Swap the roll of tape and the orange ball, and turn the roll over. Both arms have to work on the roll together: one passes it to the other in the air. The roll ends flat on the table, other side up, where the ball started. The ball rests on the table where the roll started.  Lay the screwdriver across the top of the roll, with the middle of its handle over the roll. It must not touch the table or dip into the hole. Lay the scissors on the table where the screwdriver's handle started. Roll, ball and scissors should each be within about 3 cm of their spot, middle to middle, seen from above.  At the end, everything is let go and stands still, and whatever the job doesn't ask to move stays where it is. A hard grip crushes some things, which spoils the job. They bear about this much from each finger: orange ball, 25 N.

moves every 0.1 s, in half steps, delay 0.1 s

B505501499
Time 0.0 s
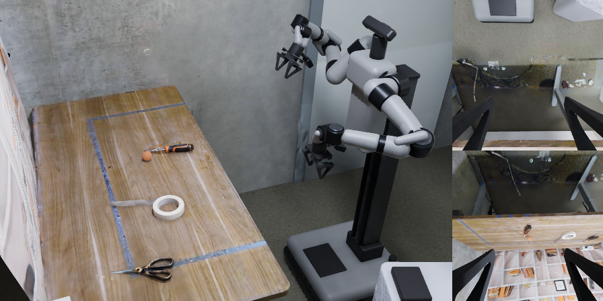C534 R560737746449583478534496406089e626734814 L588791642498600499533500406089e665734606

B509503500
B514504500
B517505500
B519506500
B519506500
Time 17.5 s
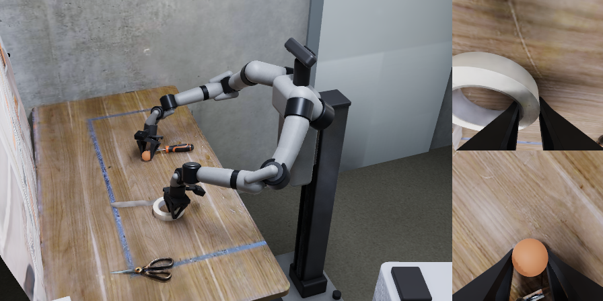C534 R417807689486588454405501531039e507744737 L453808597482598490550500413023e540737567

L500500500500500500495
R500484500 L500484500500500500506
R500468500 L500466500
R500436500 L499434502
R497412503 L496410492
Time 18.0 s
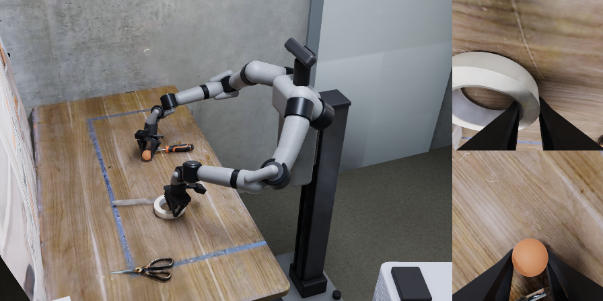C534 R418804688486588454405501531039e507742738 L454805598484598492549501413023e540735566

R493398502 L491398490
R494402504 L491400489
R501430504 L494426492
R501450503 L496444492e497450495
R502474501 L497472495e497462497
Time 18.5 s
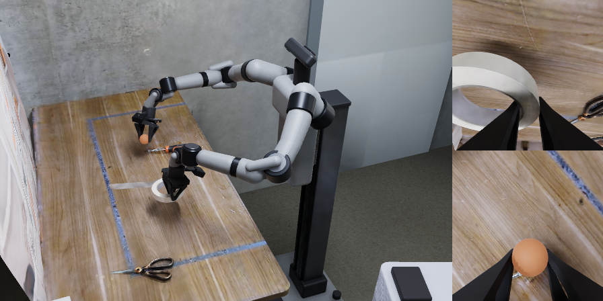C534 R417784689485588455405499531039e507734741 L453786598483598491550501413023e540727564

R503488499 L496482494
R503494499 L494492492
R503496499 L496494494
R503496499 L497494495
R500496500 L497494495
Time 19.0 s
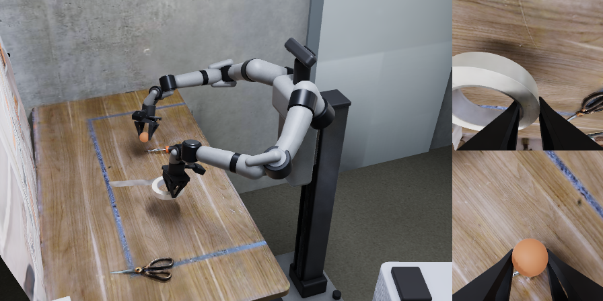C534 R417784688485588454405500531039e507733741 L453785598483598490549500413023e540723563

R500496500 L497496497
L497496497
hold
hold
hold
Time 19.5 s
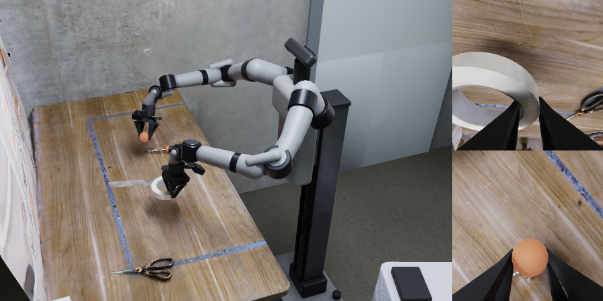C534 R417783688485588454405500531039e507733741 L453784597483598490550500413023e542723562

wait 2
L503502497507496498500e506504496
L513508485528484499500e530516480
L525512464550468502500e561532462
L541520434565452503500e593540449
L549516415568446504500e612538449
L551504397563442508500e618524455
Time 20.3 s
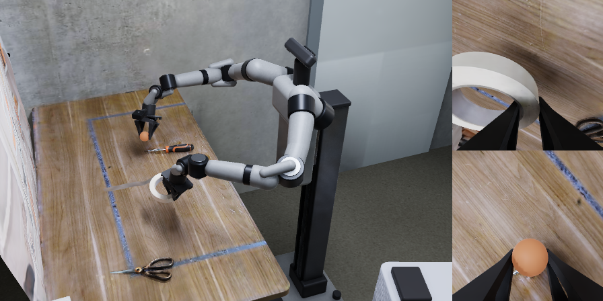C534 R417783689485588454405500531039e507733741 L456781588474593527571537440023e554727556

L549494396551446511500e613508464
L549492411539454509500e597496475
L541494434528466505500e573490484
L528500465516480503500e543490491
L516508491506492500500e520496498
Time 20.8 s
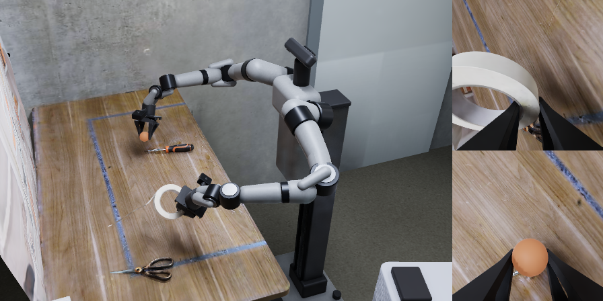C534 R417783688485588454405500531039e507733741 L465777567453578541581557484023e574728549

L508508507
L504504508
L503502505
L503502505
L503502505
L503502505
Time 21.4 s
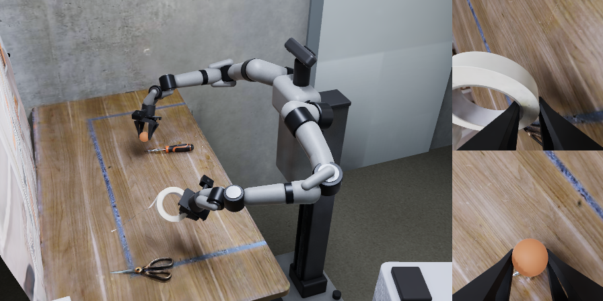C534 R417783688485588454405500531039e506733741 L465778567453578542581557485023e576728549

hold
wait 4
R501504490498498499500e497502495
R504516457497490497500e487512481
R512528409493480496500e475520462
R521540355491468497500e465530440
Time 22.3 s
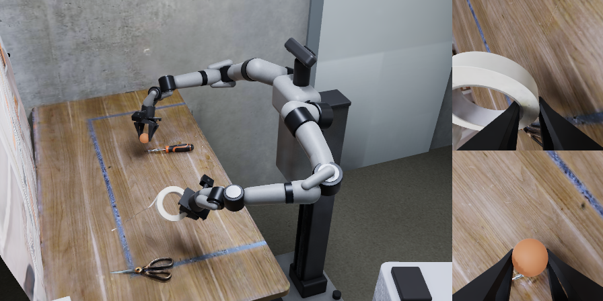C534 R418785684489587453404503528039e505734738 L465778568453578542581557485023e576728549

R534536317489458496500e456530422
R549524291492448499500e452524404
R565512279494442504500e453512394
R579502282497438508500e457502389
R586496305501440509500e465492391
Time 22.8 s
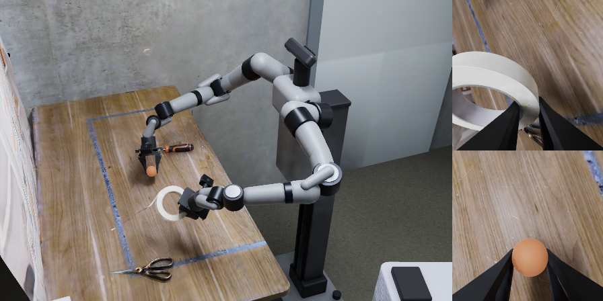C534 R433795634515585449402506482039e495739717 L465778568453577542580557485023e576728549

R582490337504448512500e473486403
R566488379504458512500e483484425
R539490429503474509500e491488453
R513496475503490505500e496494480
R497502501
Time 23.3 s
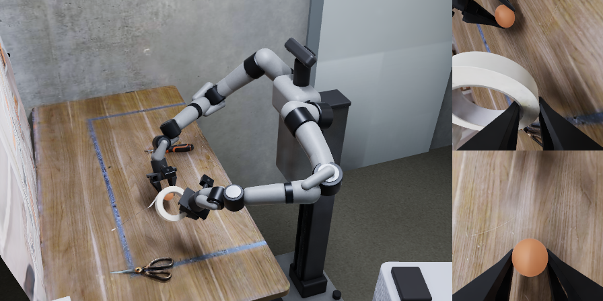C534 R449793606524587457412501453039e490738700 L466778567453577542581557485023e577728549

R496506505
R494504504
R496504505
hold
hold
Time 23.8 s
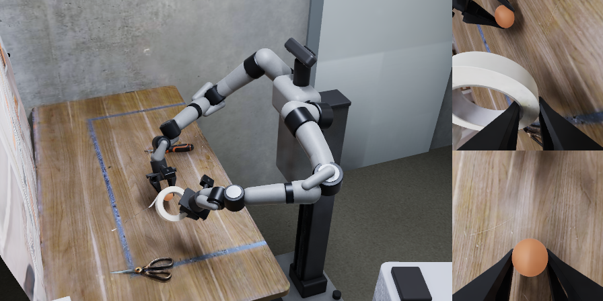C534 R448794607524587457412501453039e490738699 L466778567453577542581557485023e577728549

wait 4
R497520501
R496540501
R496558501500500500500
R499566497
R502546494
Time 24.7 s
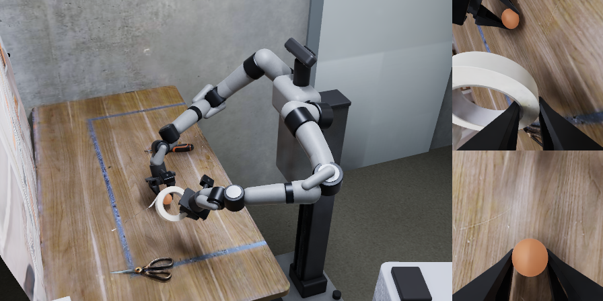C534 R446803609524588459412501452039e491740699 L466778567453577542581557485023e577728549

R502526494
R500512494
R498510493
R498510493
R499510496
